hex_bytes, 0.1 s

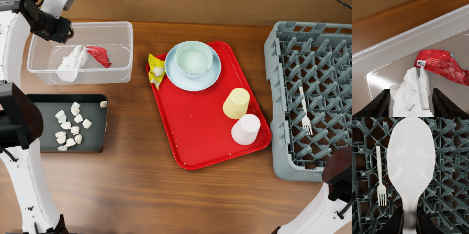R 437 561 357, 17 95 28, 98 -15 -10, 13. L -331 665 575, 13 85 51, 93 8 -36, 40. Camera 817, 0 91 41, 100 0 0

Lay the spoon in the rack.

7C17E48FF860736807ECA80080080080080080094F
